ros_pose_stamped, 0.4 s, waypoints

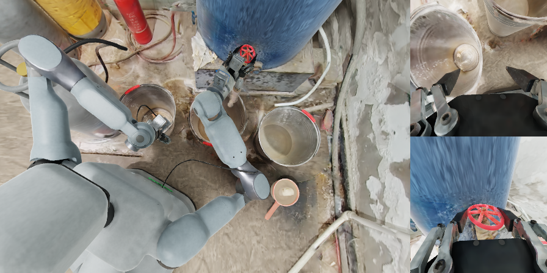R 721 -108 648, 98 -11 -14, -11 -99 0, 67. L 298 107 370, 24 10 -96, -24 -96 -16, 101. Camera 225 -186 1325, 16 9 -98, 49 -87 0
right_pose: {position: {x: 0.7208, y: -0.1082, z: 0.6477}, orientation: {x: 0.756, y: -0.040, z: 0.653, w: 0.035}}
right_gripper: {position: 0.0671}
left_pose: {position: {x: 0.2985, y: 0.1071, z: 0.3697}, orientation: {x: -0.983, y: 0.129, z: -0.115, w: 0.067}}
left_gripper: {position: 0.1010}

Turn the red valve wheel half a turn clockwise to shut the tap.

right_pose: {position: {x: 0.7218, y: -0.1095, z: 0.6480}, orientation: {x: 0.746, y: -0.118, z: 0.647, w: 0.105}}
right_gripper: {position: 0.0632}
left_pose: {position: {x: 0.2985, y: 0.1071, z: 0.3698}, orientation: {x: -0.983, y: 0.129, z: -0.116, w: 0.067}}
left_gripper: {position: 0.1014}
